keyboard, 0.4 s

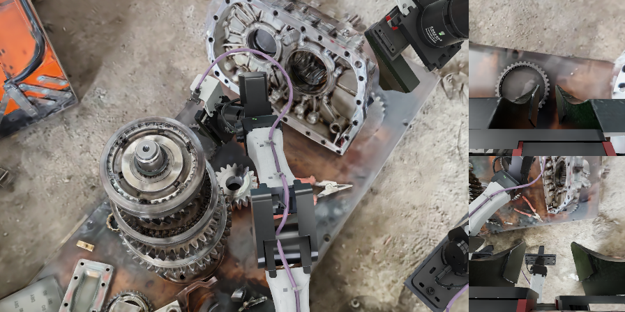R 250 630 414, -34 88 34, 70 0 71, 87. L -68 1028 506, -76 54 37, 45 2 89, 30. Camera 1049, 0 92 39, 100 0 0

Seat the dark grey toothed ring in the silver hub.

L> a1 x1
